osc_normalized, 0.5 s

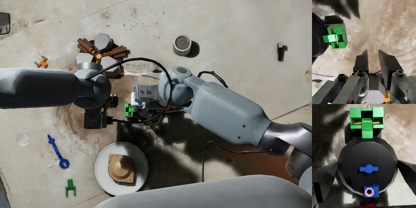R 346 18 31, 3 28 -96, 99 -10 0, 82. L 363 139 96, 7 -2 -100, 17 99 -1, 16. Camera 117 19 1204, 20 -3 -98, -14 -99 0

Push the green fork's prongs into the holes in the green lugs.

[-0.010, -0.008, -0.004, 0.135, -0.011, 0.001, -0.83, -0.142, 0.171, 0.042, -0.001, 0.082, 0.015, 0.45]
